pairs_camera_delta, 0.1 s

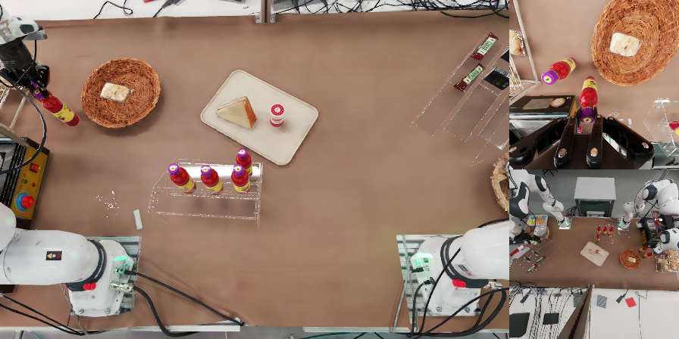R -660 -235 932, 2 64 77, 100 0 -3, 29. Camera 1008, -3 -33 -94

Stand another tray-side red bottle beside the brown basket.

position x=-5 y=-4 z=+12 rotation rx=+0.0 ry=+0.1 rz=+0.0 grip=-29
